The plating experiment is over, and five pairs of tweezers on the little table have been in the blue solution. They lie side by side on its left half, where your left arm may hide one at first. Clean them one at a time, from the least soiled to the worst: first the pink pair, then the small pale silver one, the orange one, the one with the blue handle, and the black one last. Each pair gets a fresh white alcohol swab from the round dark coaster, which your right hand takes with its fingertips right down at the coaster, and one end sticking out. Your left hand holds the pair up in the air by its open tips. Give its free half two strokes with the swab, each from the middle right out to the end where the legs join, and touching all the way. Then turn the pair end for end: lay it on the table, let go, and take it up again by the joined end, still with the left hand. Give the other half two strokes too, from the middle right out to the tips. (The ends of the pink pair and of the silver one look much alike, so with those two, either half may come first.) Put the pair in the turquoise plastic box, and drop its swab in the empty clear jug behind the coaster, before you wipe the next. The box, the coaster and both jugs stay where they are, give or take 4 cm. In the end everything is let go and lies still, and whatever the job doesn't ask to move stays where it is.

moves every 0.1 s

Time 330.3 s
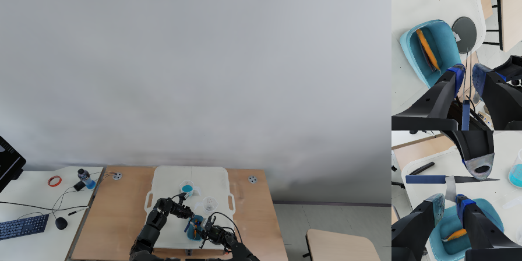C546 R502768335418536545549501587011e573730270 L505769346572570499565433464009e448732296

R496500503
R496501504
R496502503
R497500502
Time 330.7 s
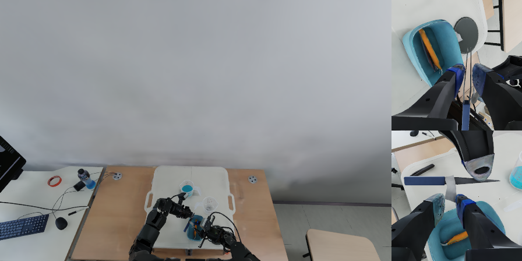C546 R501769336418534545549501587011e573730271 L504769347571570500566433464010e448732297

R499500501 L502499500
L502499500
L502499500
L502499500
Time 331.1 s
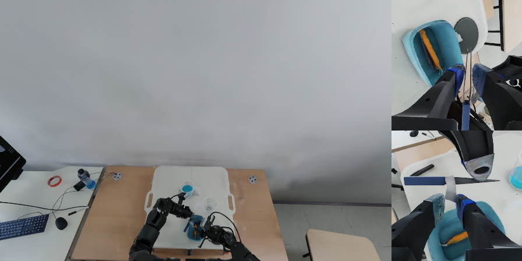C546 R501769336418534546549501587011e573730272 L504769347571570500566434465010e448732297

L502498500
L501499500
hold
hold
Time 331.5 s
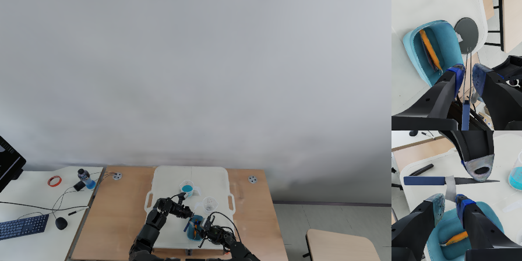C546 R501769336418534546549500587011e573730271 L504769347571570500566434465010e448732297

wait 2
R496499493
R493499486
R491500481
R491503478
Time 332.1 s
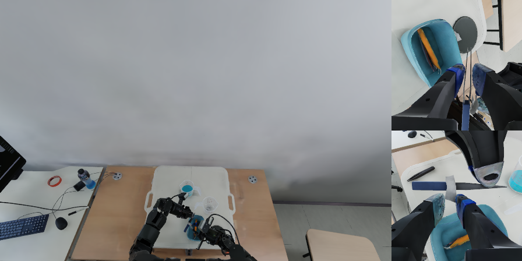C546 R499768333419533548550498587011e573730269 L505769346571570499565433465010e448732297

R491504477
R491504477
R490504477
R490504477
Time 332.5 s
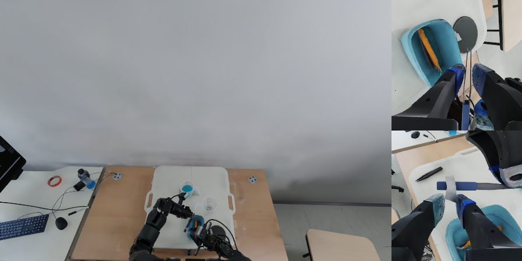C546 R495768327419532548550497586011e572730266 L505769346571570499565433465009e448732297

R490504476497499500490
R490504476497499500490
R497499479497498500490
R505488488 L497503500
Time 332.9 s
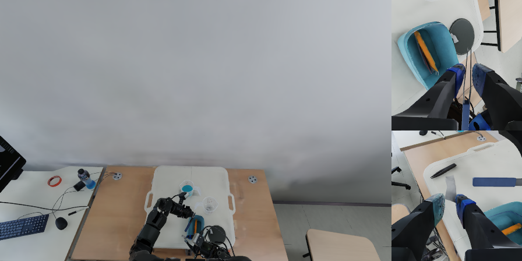C546 R492768319418534545548500588011e572730263 L506768347573569500564432464009e448732297

R515489508 L496503499
R520493524 L497502500
R518495527 L498502500
R517497529
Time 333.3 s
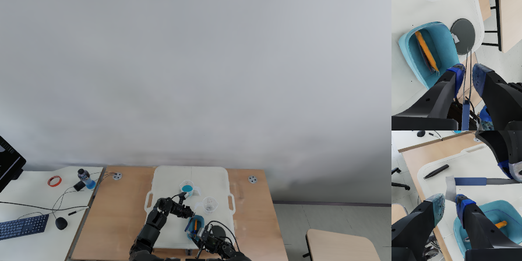C546 R498767325417534545548501588011e575728265 L505768347572569500564432464009e448732297

R517499532
R515498528
R508499519
R502501513 Le496498502
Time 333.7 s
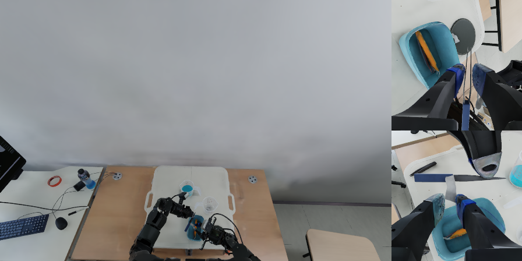C546 R503768334418536545549500587011e575728270 L505769347572569500565433464009e448732297

R497504510 Le496498501
R493504507
R491503496
R491500488 L502498499
